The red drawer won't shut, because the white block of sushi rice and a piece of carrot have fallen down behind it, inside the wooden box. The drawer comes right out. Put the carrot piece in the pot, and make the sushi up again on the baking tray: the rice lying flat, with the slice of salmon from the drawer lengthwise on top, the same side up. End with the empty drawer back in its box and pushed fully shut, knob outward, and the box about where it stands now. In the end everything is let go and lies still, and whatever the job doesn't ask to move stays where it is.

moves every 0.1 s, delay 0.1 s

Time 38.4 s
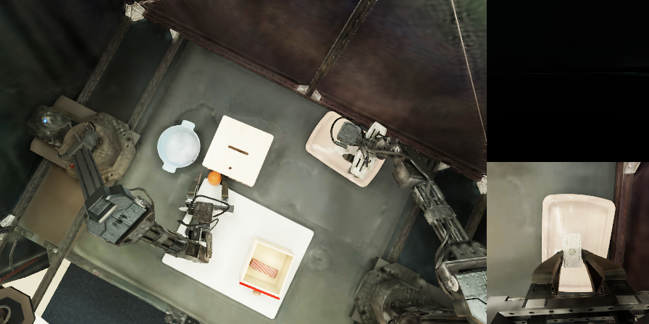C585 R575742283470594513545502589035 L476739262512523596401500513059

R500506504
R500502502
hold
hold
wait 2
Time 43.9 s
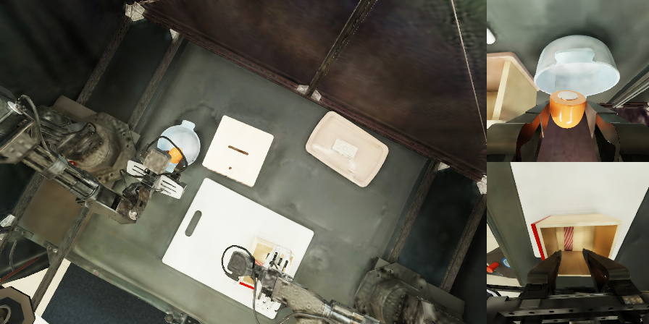C585 R517731198496599489539512591043 L453724276532574559413499549039

R498530500 L507508520481503508490
R502528499 L507510519481503507490
R504523498 L506519513485502504490
R504520498 L504527508490500502490
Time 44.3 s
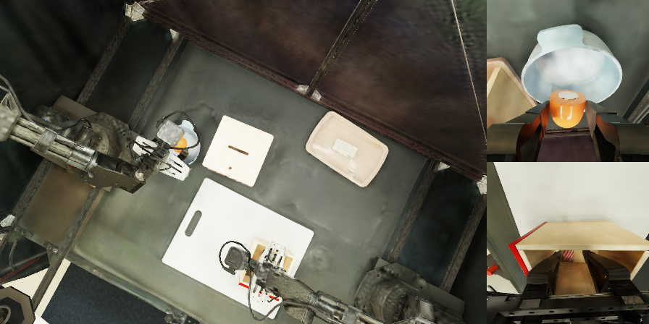C585 R515741198494599489540513591043 L455730283526588541416500553039

R505513498 L503528501495500500490
R505507498 L501525500
R506507499501500498500 L501521500
R507507500502500497500 L501519501
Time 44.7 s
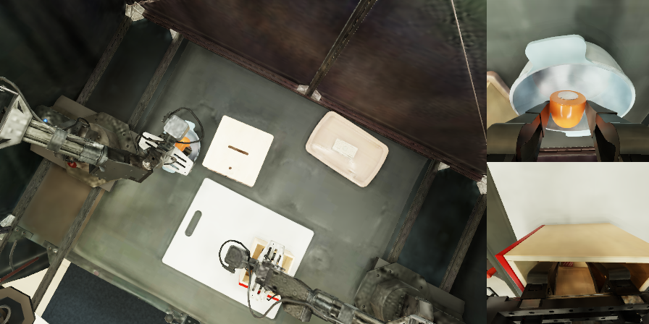C585 R514742199494599490540512591043 L455738283526589538416501554039

R508507501503499496500 L501512500
R509506501504499495500 L501506500
R509505501504500495500 L499504500
R508504502505501496500 L499504500
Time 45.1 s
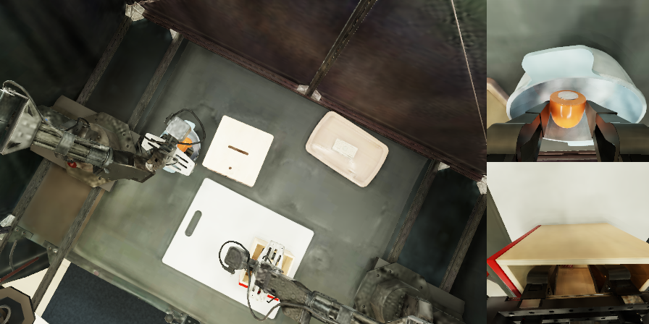C585 R516743200497600496540505591043 L456739284527588538416502555039

R506503501503501497500 L498504500
R505502500 L498504500
R504501499 L498504500
R505502499 L499504499
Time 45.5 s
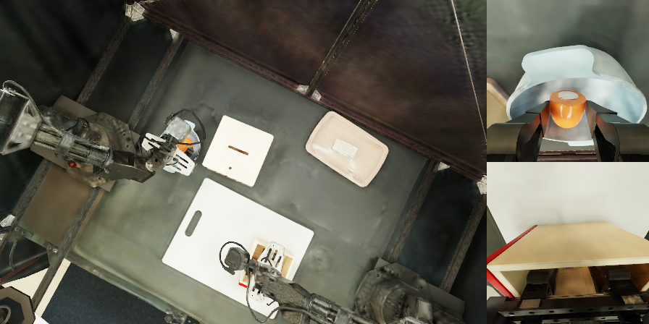C585 R516743200499600498540503591043 L456739284527588538417502555039

R504501500 L498503500
R504501499 L498504500
R504501499 L498504500
R503501500 L498504500
R503501500 L498504500
R503501500 L498504500
L498503500
L498504500
L498504500
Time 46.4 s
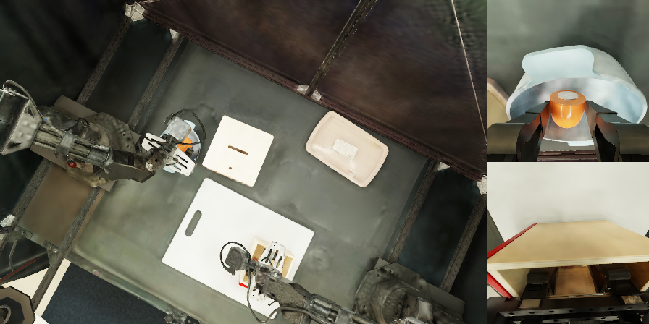C585 R517743200499600498540502592043 L456739284527588538417502555039

L498504500
R500500500500500500460 L498504500499498501514
R500500500500500500460 L498504500499498501509
R500501500500500500471 L498503500499499500507
R499500500500500501477
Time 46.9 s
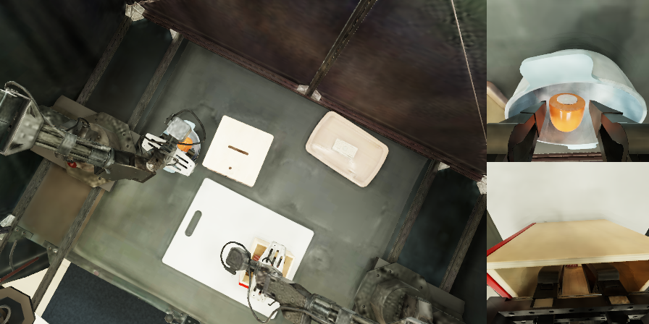C585 R517743200499600498540502592023 L455740283526589538416501555048

R499500500500500501477
R500501500499500500477
R498489501 L501490500
R498478500 L501481500
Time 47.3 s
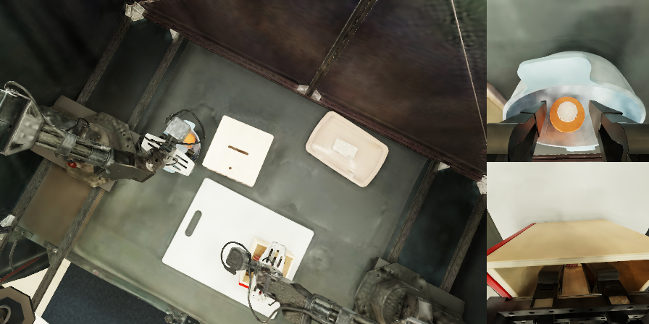C585 R518743200501600497541502591023 L455739284525589538416501554048

R496465501 L501470500
R491453503501499503490 L504463499
R490443503502499504490 L507455498501499498500
R491436503502499504490 L510451499503499496500
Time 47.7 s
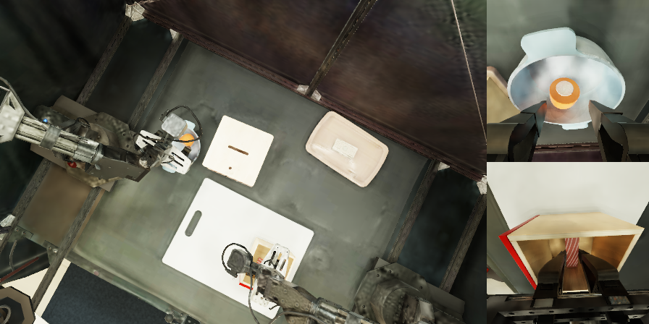C585 R519732199503600496541502591023 L454730284525589539416500554048

R500442514501499504490 L516457500509500492492
R511450525501500504490 L521464499514501489492
R522471540501501503490 L525471499517503488490
R530486549501502503490 L527474500519503487493
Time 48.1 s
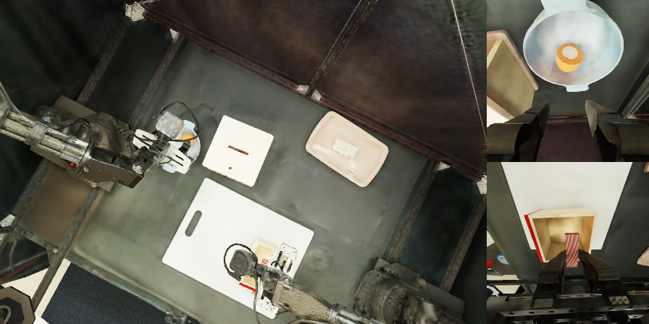C585 R523717206502600496540503592023 L459718286532579552415501552038

R536497551501502503490 L528477501519505487490
R538501551501502502490 L530478501518507487493
R538503551502502502490 L532481501516511488490
R539503550502502502490 L533483500514515489493
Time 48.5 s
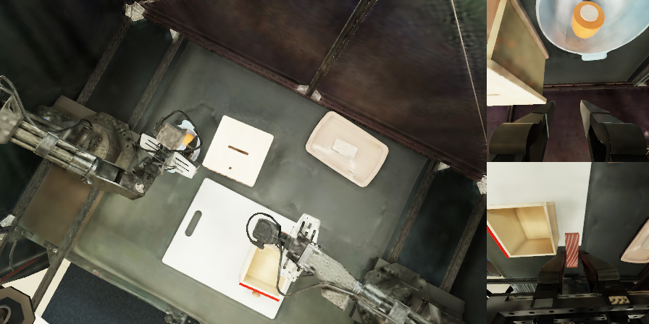C585 R539719225501600496542503591023 L469710287549559564420502559024

R539503551502502502490 L531489499511518491491
R539503551 L528493500508520493494
R539504552 L526498502505522495492
R539505552501502501490 L524499503504522495495
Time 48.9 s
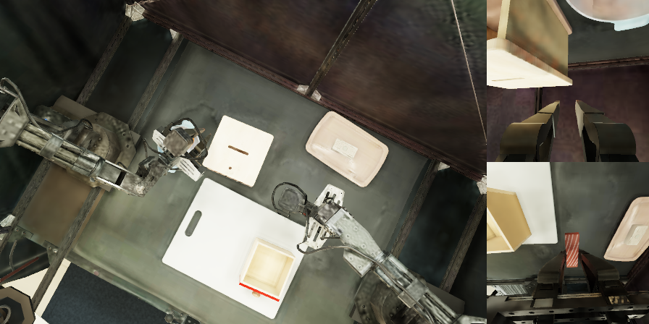C585 R552722240501600497543503590023 L477709287566550557434501575015

R538504553501502501490 L523498502503522496494
R537503555502502502490 L522498501502523497500
R538502556502502502490 L522498501502523497500
R538502556502502502490 L522499501502523497500
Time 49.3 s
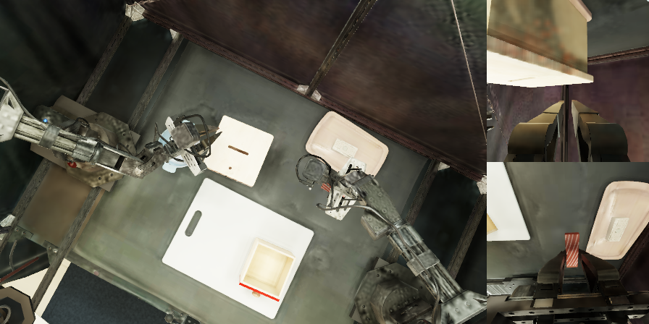C585 R568725259500600496545504589023 L486710289582546535459503591008

R534501551503502501490 L522499500503523497492
R530500544502502501490 L521500500504523498492
R516497529 L513501499504516499500
R506495517 L506501498504509500500
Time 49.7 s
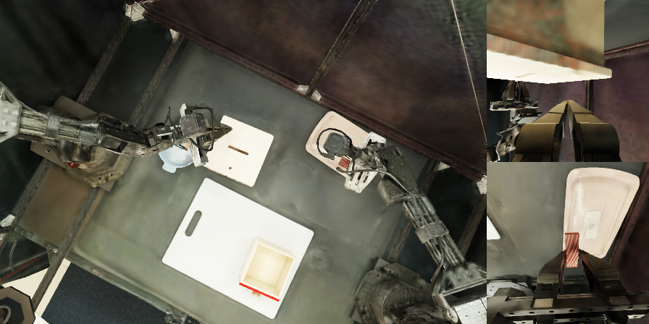C585 R578727270500600495547504588023 L492710290588543519477503597000

R500493510503499501490 L503500496503504500500
R497493508503499501490 L502500497
R498495505 L501499498
R499496504 L502498498
